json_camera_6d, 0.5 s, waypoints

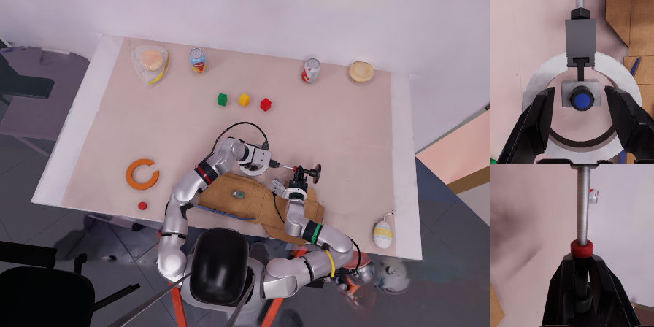R 188 21 1016, 19 -79 59, 6 -59 -81, 13. L 45 -11 1024, 52 20 83, -23 97 -9, 50. Camera 1057, 2 -36 -93
{"right": {"position": [0.188, 0.021, 1.016], "rotation": [-0.979, -0.190, 0.071, 0.055, -0.587, -0.808], "gripper": 0.013}, "left": {"position": [0.045, -0.011, 1.024], "rotation": [0.825, 0.144, -0.546, -0.228, 0.970, -0.089], "gripper": 0.050}}

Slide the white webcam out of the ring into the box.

{"right": {"position": [0.188, 0.021, 1.016], "rotation": [-0.979, -0.190, 0.072, 0.055, -0.587, -0.808], "gripper": 0.000}, "left": {"position": [0.044, -0.010, 1.027], "rotation": [0.830, 0.139, -0.541, -0.227, 0.969, -0.100], "gripper": 0.000}}
